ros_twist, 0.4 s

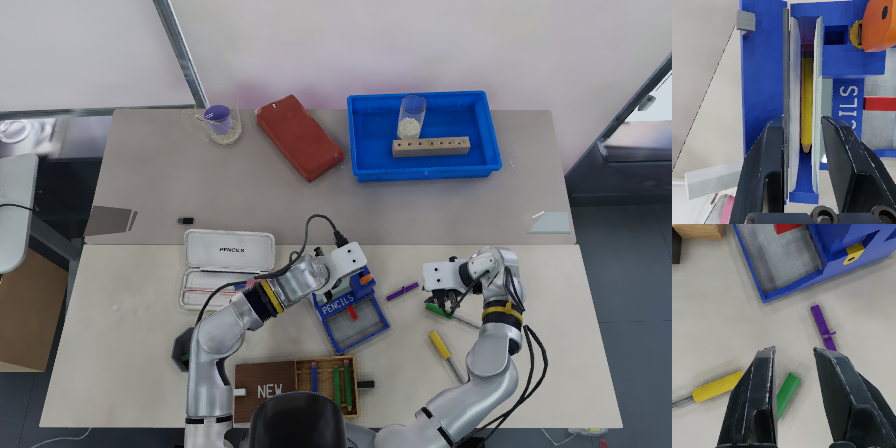R 285 -242 136, -4 57 -82, 100 6 0, 20. L 338 -65 131, 27 -31 -91, -91 -39 -14, 20. Camera 36 -45 1039, 42 -3 -91, -7 -100 0

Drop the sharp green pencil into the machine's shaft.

right_twist: {linear: {x: -0.052, y: 0.072, z: -0.033}, angular: {x: -0.15, y: -0.02, z: 0.63}}
right_gripper: {position: 0.020}
left_twist: {linear: {x: -0.022, y: 0.029, z: 0.065}, angular: {x: -0.02, y: -0.02, z: 0.00}}
left_gripper: {position: 0.020}
